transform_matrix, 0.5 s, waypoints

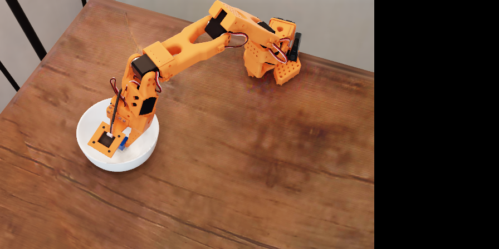R 258 -189 28, 25 -20 -95, 15 98 -16, 18. Camera 650 91 719, -54 -22 -81, -37 93 0
matrix: -0.955 0.154 0.254 0.258 0.105 0.975 -0.196 -0.189 -0.278 -0.160 -0.947 0.028; gripper: 0.018

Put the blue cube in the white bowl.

matrix: -0.954 0.147 0.260 0.258 0.095 0.975 -0.200 -0.190 -0.283 -0.166 -0.945 0.031; gripper: 0.034
